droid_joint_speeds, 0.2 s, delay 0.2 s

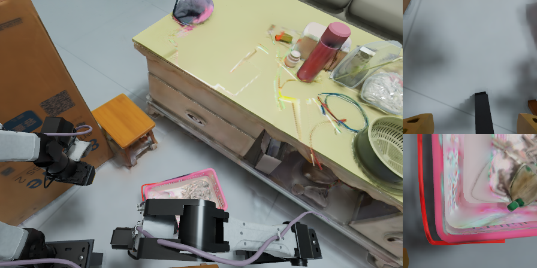R joints 84 153 75 -14 22 67, 94 47 213, 36 -8 -93, 27 -94 18, 82. L joints -3 97 32 -21 1 7, 224 288 374, 6 -1 -100, -17 -98 0, 51. Camera -11 -5 1069, 49 -13 -86, -6 -99 11

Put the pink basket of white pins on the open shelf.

[0.04, 0.09, 0.15, -0.07, 0.00, 0.04, 0.12, 0.00, 0.00, 0.00, 0.00, 0.00, 0.00, 0.45]
